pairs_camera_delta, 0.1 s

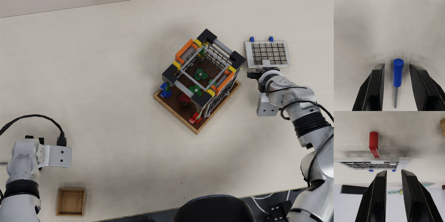R 248 -102 951, -1 -37 93, -100 2 0, 16. L -323 131 926, -15 28 95, 1 96 -28, 28. Camera 938, 0 -29 -96

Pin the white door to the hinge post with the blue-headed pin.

R: position x=+0 y=+0 z=+0 grip=-1 | L: position x=+0 y=+0 z=+0 rotation rx=-0.1 ry=+0.1 rz=+0.1 grip=-3
